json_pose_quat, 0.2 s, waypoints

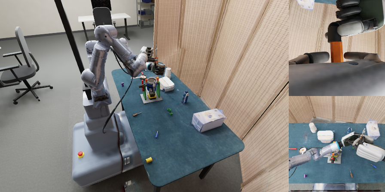R 405 -140 474, 84 -6 -54, -2 99 -13, 26, tips -8 108 110, -24 133 133, -28 82 82, -48 88 81, -64 89 70. L 404 -148 432, -59 -57 57, 72 -69 6, 23, tips -17 108 104, -2 130 135, 8 89 66, 27 85 67, 45 85 61. Camera 66 -923 873, 24 73 -65, 95 -32 -1
{"right": {"position": [0.405, -0.140, 0.474], "rotation": [0.476, -0.037, 0.877, -0.052], "gripper": 0.026, "thumb": [-0.008, 0.108, 0.110], "index": [-0.024, 0.133, 0.133], "middle": [-0.028, 0.082, 0.082], "ring": [-0.048, 0.088, 0.081], "little": [-0.064, 0.089, 0.070]}, "left": {"position": [0.404, -0.148, 0.432], "rotation": [0.359, 0.436, 0.159, -0.810], "gripper": 0.023, "thumb": [-0.017, 0.108, 0.104], "index": [-0.002, 0.130, 0.135], "middle": [0.008, 0.089, 0.066], "ring": [0.027, 0.085, 0.067], "little": [0.045, 0.085, 0.061]}}

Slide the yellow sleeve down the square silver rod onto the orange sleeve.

{"right": {"position": [0.388, -0.141, 0.474], "rotation": [0.479, -0.037, 0.876, -0.053], "gripper": 0.033, "thumb": [-0.008, 0.109, 0.109], "index": [-0.024, 0.132, 0.133]}, "left": {"position": [0.404, -0.149, 0.430], "rotation": [0.356, 0.438, 0.161, -0.809], "gripper": 0.000, "thumb": [-0.017, 0.107, 0.105], "index": [-0.002, 0.129, 0.134]}}
